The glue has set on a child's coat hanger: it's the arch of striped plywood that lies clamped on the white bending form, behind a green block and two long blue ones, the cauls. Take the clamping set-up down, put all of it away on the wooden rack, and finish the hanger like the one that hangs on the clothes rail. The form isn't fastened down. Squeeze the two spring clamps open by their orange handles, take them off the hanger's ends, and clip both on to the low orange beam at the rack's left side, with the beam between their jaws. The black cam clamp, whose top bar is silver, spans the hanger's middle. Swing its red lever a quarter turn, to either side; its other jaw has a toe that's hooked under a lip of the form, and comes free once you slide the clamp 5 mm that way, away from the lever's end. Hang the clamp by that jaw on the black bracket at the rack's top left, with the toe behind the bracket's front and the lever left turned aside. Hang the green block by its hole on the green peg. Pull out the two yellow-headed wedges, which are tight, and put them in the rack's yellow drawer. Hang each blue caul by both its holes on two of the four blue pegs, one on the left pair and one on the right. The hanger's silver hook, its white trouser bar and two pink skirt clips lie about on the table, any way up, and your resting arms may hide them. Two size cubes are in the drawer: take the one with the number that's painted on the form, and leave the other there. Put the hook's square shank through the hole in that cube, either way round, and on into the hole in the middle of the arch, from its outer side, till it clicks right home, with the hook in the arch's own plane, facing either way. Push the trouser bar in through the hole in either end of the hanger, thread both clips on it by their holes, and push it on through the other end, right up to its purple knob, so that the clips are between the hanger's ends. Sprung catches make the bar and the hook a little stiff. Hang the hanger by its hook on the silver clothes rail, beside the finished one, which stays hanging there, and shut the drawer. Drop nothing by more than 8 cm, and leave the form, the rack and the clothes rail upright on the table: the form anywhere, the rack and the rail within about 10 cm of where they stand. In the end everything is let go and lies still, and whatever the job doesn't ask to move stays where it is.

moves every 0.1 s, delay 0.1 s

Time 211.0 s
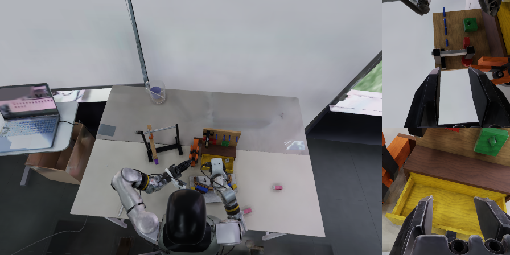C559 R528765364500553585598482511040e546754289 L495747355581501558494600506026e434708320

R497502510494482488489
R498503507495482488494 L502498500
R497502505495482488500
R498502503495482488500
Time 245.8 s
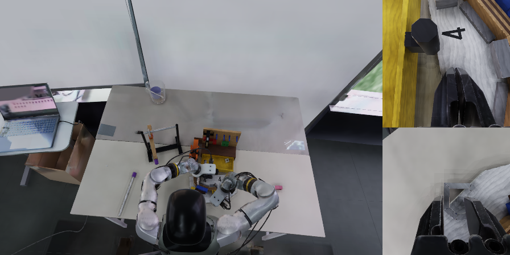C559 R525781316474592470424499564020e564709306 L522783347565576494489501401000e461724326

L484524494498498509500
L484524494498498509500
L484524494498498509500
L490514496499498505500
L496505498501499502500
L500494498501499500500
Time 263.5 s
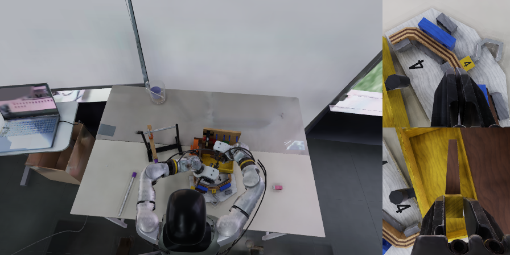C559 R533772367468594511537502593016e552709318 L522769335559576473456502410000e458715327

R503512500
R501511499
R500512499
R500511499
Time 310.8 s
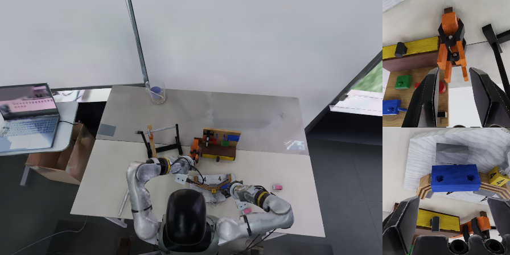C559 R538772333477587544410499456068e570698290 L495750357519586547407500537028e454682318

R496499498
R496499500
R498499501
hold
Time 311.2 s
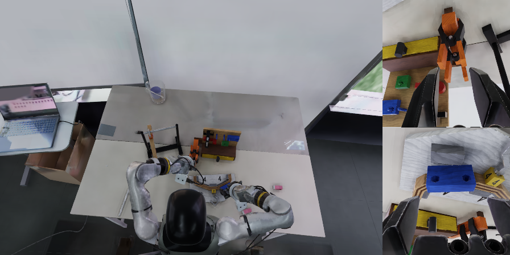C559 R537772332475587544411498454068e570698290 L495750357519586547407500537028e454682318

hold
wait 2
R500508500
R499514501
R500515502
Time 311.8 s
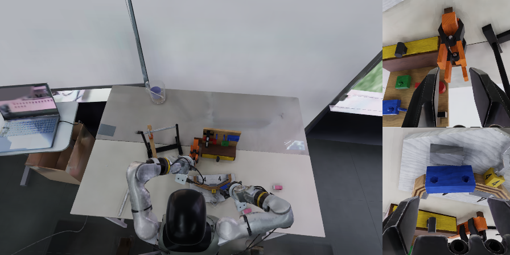C559 R536774332475587543412497453068e570698291 L495750357519586547407500537028e454682318

R502510503
R502508502
R502508501
R502509501
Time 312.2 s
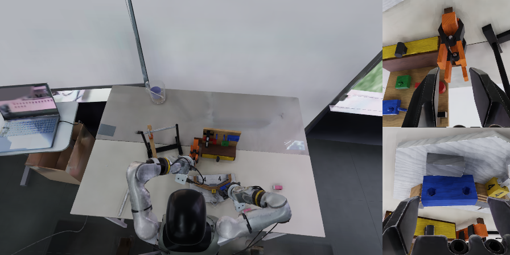C559 R536778332475586543411497454068e569700295 L495750357519586547407500537028e454682318

R503509501
R503509501e501508502
R503507501e502508500
R501503502
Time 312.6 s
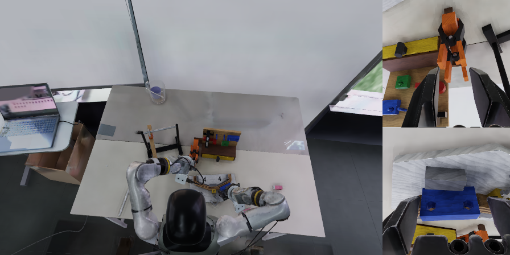C559 R536782331475587542411497454068e569702296 L495750357519586547407500537028e454682318

R501498504
R501499501
hold
hold
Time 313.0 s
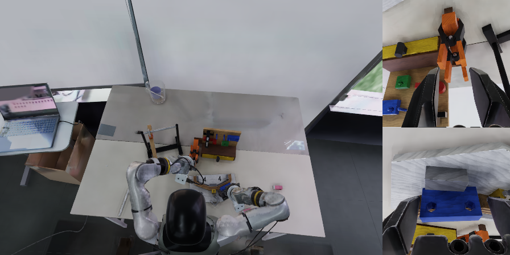C559 R536781333475586544411498454068e569703296 L495750357519586547407500537028e454682318

R502500500500500499460
R501500500500500499460
R501500500500500499460
R500500500500500499460
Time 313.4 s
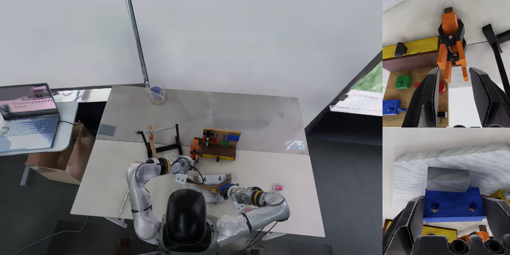C559 R536781333476587544411499454056e569703296 L495750357519586547407500537028e454682318

R500500500500500500460
R500489500
R499478500
R498470504499502500490
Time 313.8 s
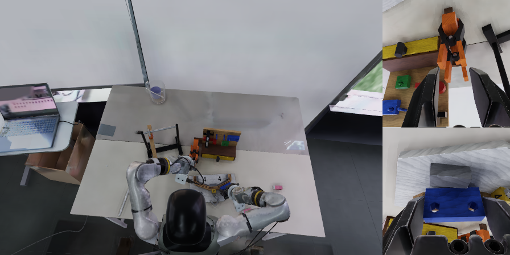C559 R537778334477586545411501454056e569701295 L495750357519586547407500537028e454682318

R495470507499504501490
R494475517498509501490
R493479525497513501490
R494481531498515501490
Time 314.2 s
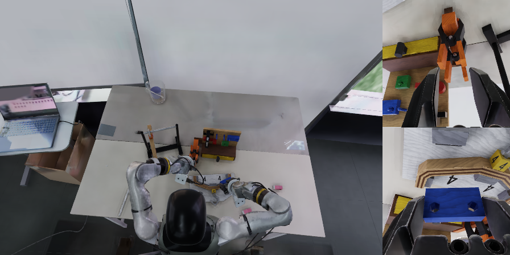C559 R535768339480587546408499461056e568697294 L495750357519586547407500537028e454682318

R494480534499516502490
R495479536500517502490
R495478536500517501490
R494477537500517502490
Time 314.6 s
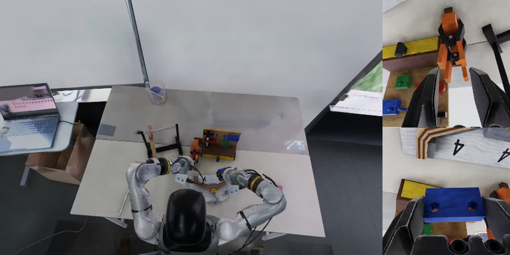C559 R533762351488587548403499478056e563694302 L495750357519586547407500537028e454682318

R494476538500517502490
R494476537501516502490
R494477535501515502490e483500518
R495479532502514502490e484501515
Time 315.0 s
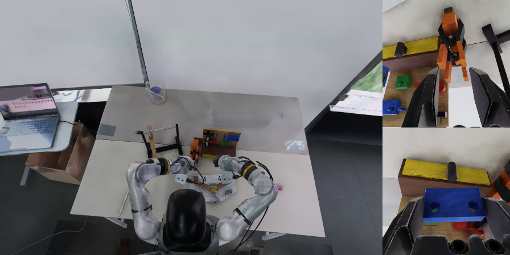C559 R531756362497588548400500495056e557693310 L495750357519586547407500537028e454682318

R495480527502512503490
R496482523502510502490
R497483519502508502490
R497486515502506502490
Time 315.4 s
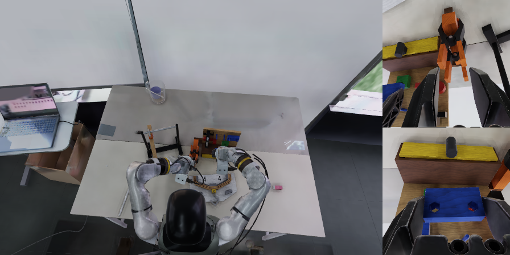C559 R529752370502588548400499506056e552693314 L495750357519586547407500537028e454682318

R498488513502504502490
R497490513502503502490
R498491513502502502490
R499491513502502502490
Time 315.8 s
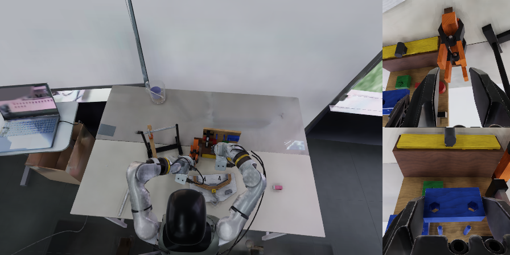C559 R530751373504588548400499510056e549693316 L495750357519586547407500537028e454682318

R499492512
R499494511
R499495508
R500495505
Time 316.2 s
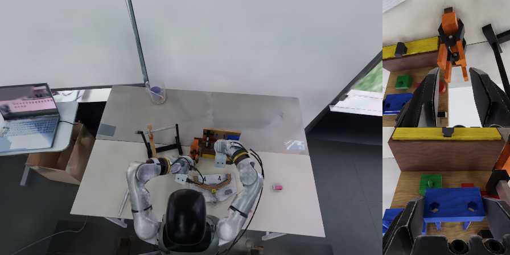C559 R529750376504588548401499510056e547694317 L495750357519586547407500537028e454682318

R500495503
R499495503
R499495503
R500495504
R499495503
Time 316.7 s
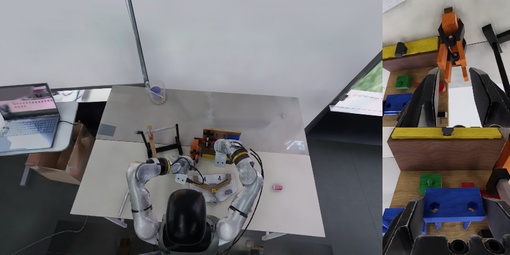C559 R529750376504587548401498511056e547694318 L495750357519586547407500537028e454682318

R499496502
R498497501
R499498501
hold
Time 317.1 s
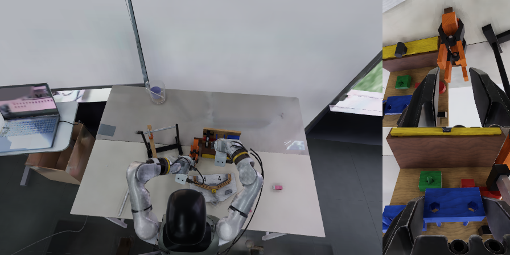C559 R529749377503587549401498511056e547694318 L495750357519586547407500537028e454682318

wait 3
R500500502500501499490
R500501505500502499490
R501501506
R503502506
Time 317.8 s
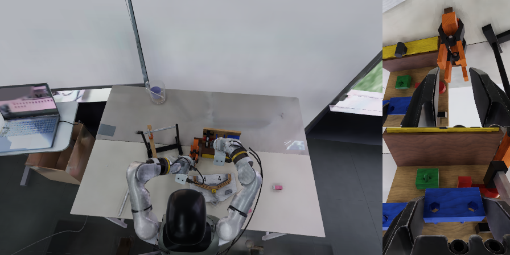C559 R528748378504586550401498512056e545694318 L495750357519586547407500537028e454682318

R504503503
R504503501
R504503499
R504504499
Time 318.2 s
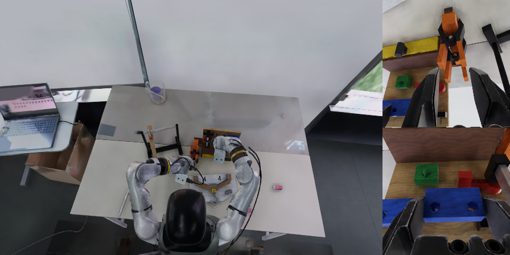C559 R529748379504587550401497512056e544694319 L495750357519586547407500537028e454682318

R503504499
R503504499
R503503499
R502502500
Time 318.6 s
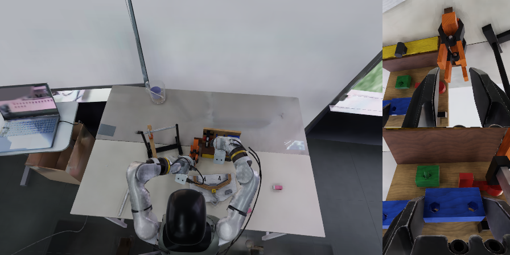C559 R529749379504587549401498512056e544694319 L495750357519586547407500537028e454682318

hold
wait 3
R501501500
R502502500
R502501500
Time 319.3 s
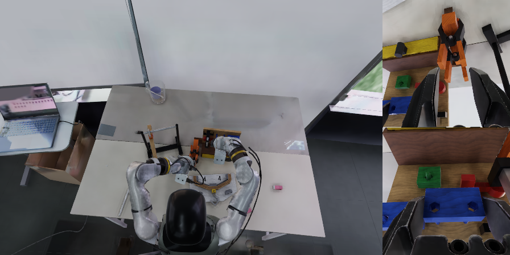C559 R529750379505587549401498513056e544695319 L495750357519586547407500537028e454682318

R502500501
R502500503
R502500505
R501500505
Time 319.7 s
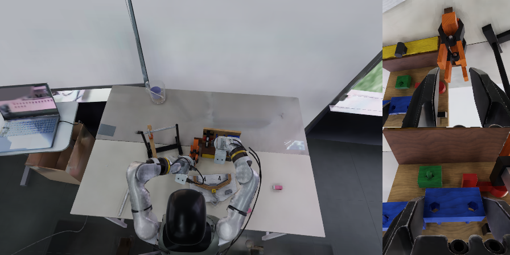C559 R530750380505587549401498512056e543695320 L495750357519586547407500537028e454682318

R502499506
R502499504
R502500502
hold
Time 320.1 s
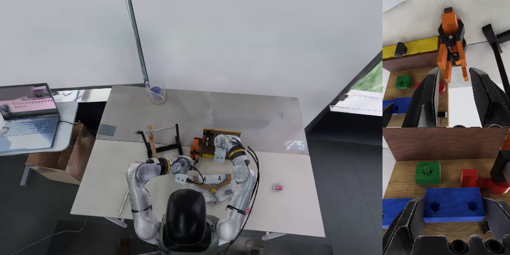C559 R530749381504587550401498513056e542696321 L495750357519586547407500537028e454682318

hold
hold
R501500502 L487505494495499501500
R501500504 L474509489491499502500
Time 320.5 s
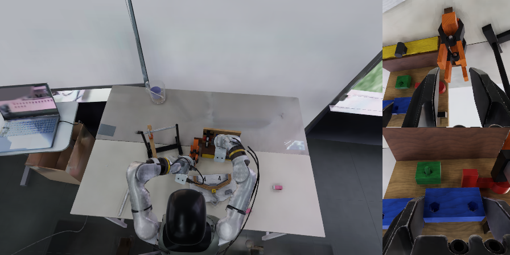C559 R530750382504587549401498512056e541696321 L495750357519587546407501537028e453682317

R502500506 L464513484488499504500
R502500504 L463514482488499504500
R502500502 L462514481488499505500
L462514481488499504500
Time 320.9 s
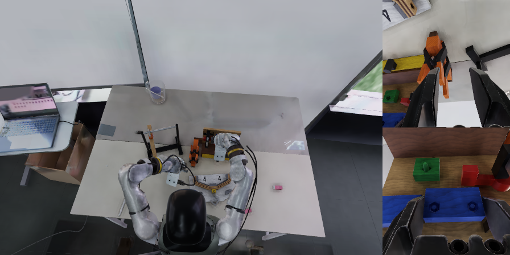C559 R530750383504587549401498512056e539697322 L482754352514593535406502533028e446683316

R501500500500500499514 L462514481487500504500e475509495
R501500500500500499508 L462514481487499504500e475512495
R501500500500500499505 L464513481488500505500
L465511483489501505500
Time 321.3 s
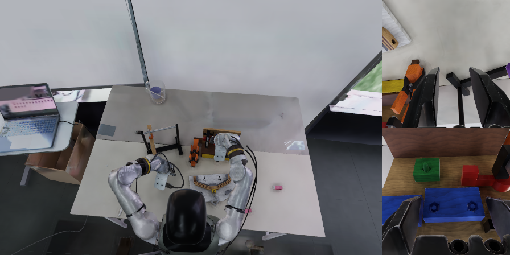C559 R530750383505587549401498512063e539697322 L467759345509598520405503531028e437686313

L463513481488500504500
L461514481487499504500e481514494
L462514481487499504500e482515495
L463512482487499504500
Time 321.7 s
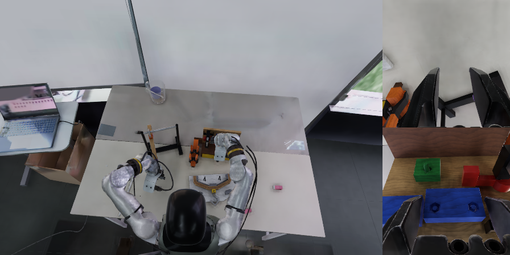C559 R530750383505587549401498512063e539697322 L455763340505600507404503528028e432688311

L465509484489500504500
R499493497 L463510483488499504500
R499487495 L461512480487499504500
R499483493 L461512480487499504500e490515498
